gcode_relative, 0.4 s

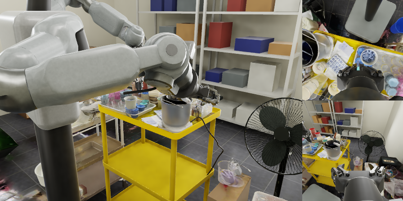R 297 -447 274, 76 31 -57, 40 -92 3, 89. L 471 89 136, 6 -7 -100, -45 89 -9, 11. Camera -266 -900 536, 60 73 -34, 77 -63 0

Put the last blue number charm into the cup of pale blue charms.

T2 G91 G1 X-14.0 Y6.9 Z15.7 A-1.0 B-0.3 C1.8 S7.4
